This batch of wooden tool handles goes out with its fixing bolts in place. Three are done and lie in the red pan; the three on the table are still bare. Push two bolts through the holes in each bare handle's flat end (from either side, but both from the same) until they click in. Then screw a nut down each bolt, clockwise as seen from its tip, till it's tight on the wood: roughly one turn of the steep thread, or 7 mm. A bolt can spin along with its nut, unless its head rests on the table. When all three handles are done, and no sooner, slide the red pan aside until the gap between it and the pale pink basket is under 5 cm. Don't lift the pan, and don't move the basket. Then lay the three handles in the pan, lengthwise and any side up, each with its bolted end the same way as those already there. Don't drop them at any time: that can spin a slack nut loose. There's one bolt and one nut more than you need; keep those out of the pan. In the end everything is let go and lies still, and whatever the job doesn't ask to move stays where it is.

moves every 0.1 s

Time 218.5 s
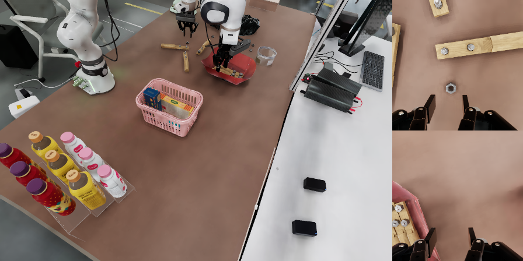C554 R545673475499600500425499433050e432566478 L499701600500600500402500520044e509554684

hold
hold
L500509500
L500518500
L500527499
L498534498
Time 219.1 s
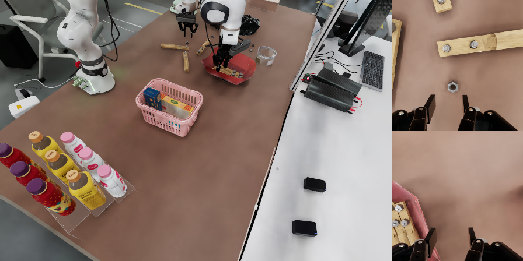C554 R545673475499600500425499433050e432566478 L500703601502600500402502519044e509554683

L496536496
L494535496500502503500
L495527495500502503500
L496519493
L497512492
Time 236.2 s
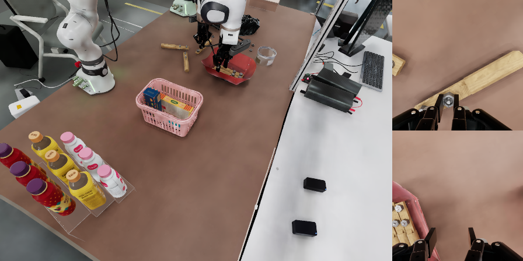C554 R545673475499600500425499433050e432566478 L523708580502600502591498542019e513564668

L497507506500529501490
L497507506501513501490
L497507506501506500490
L497507506501504500490
L497507506
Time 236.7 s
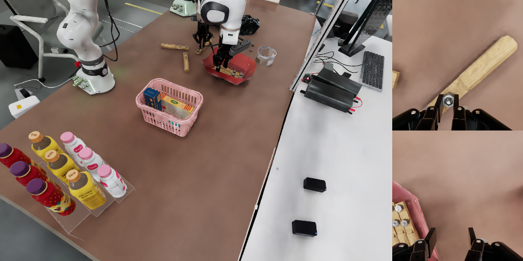C554 R545673475499600500425499433050e432566478 L523708580501600501596499526019e516564669

L497507506
L497507506
L497507506
L497507506
L497507506
L497507506
L497507506
L499502503500500501525
L500498501499498501525
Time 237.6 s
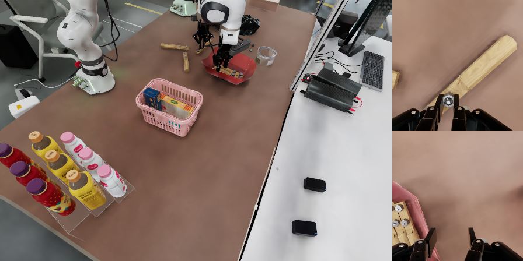C554 R545673475499600500425499433050e432566478 L523708580501600501597499526023e517564669

L500498501499498501525
L500497500499498501516e512500506
L499480496498493500500e509493514
L499466494497488500500
L502466495498466498500
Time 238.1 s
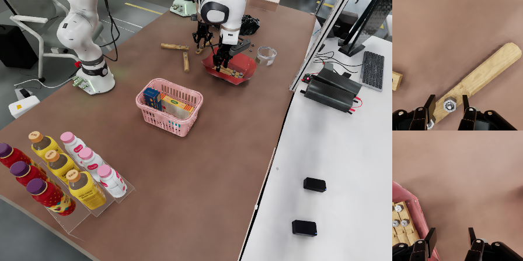C554 R545673475499600500425499433050e432566478 L523708581498600502594501534044e518564670

L504469496499446497500
L502474497499432497500
L501478497499426497500
L500481497499424497500
L500482498499423497500
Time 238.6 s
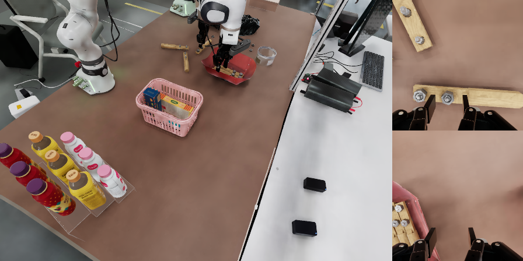C554 R545673475499600500425499433050e432566478 L523705581498600502537499593044e515562671

L501482497499422497500
L501482497499422498500e489492508
L501483497498426498500e491493508
L501484497498430498500
L502493497498449498500
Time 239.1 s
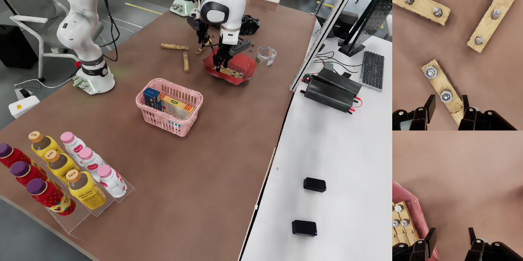C554 R545673475499600500425499433050e432566478 L523705582499600502447497585044e512562670

L501502496498466498500
L500505495498481499500
L499508493497489499500
L499505492497494499500
L499501491497496499500
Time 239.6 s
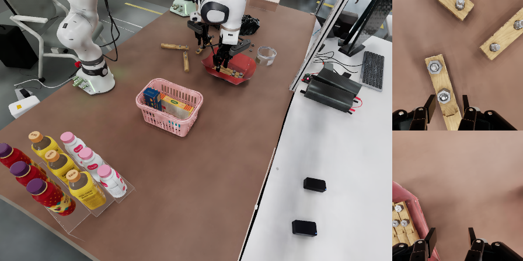C554 R545673475499600500425499433050e432566478 L524709583499600504432497573044e511563668

L499496490496496499500
L500493489496496499500
L500492489496497499500
L500492490496497499500
L500492490496497499500
L500492490497497499500
L499492491497497499500
L499492491497497499500
L499492491497497499500
L499492491497497499500
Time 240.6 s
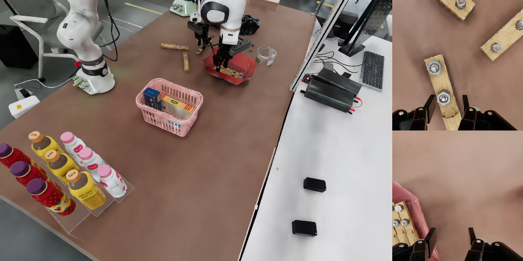C554 R545673475499600500425499433050e432566478 L524709583499600503431497572044e512564668

L499492491497497499500
L499492491497498499500
L499493493
L500493496
L500494497
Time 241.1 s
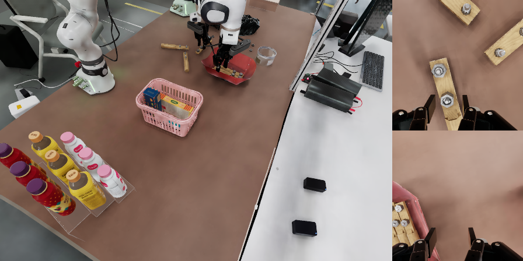C554 R545673475499600500425499433050e432566478 L523709581499600501429499571044e511564668

L500494498
L500494498
L500494498
L500494498
L500494498
L500495498
L501496499
L501497501
L502499502
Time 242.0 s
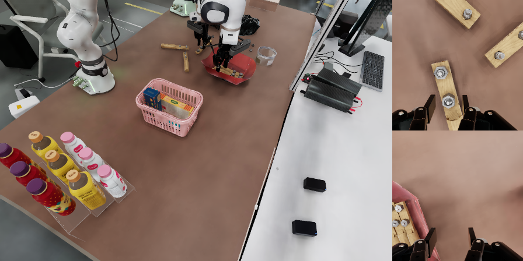C554 R545673475499600500425499433050e432566478 L523708580499600500429500571044e511563668

L502499502
L502500502
L502500502
L502500502
L502500502
L502500502
L502500502
L502500502
L501500502
L501500502
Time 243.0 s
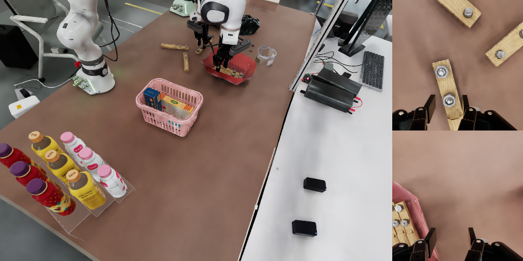C554 R545673475499600500425499433050e432566478 L524708580500600500430500571044e511563668

hold
hold
hold
L499501502500498500500
L499503503500496500500
L500503503500496500500
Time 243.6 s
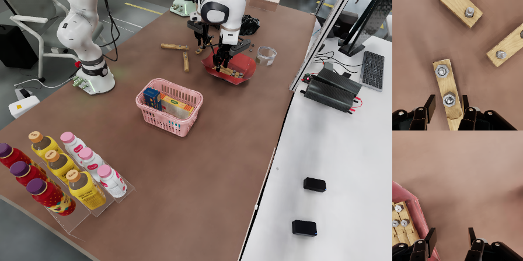C554 R545673475499600500425499433050e432566478 L524708581500600500428500569044e512563668

L500503502
L500502501
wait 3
L500501500500502500500
L500501500500504500500
L500501500500504500500
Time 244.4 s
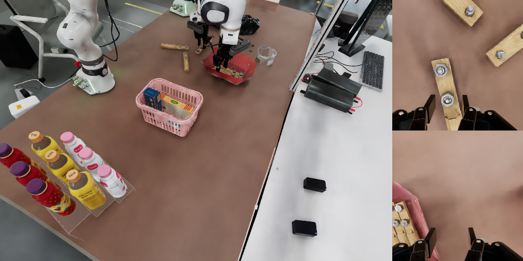C554 R545673475499600500425499433050e432566478 L523708581500600500427500569044e512563668

L500501500500504500500
L500501500500504500500
L500501499500503500500
hold
hold
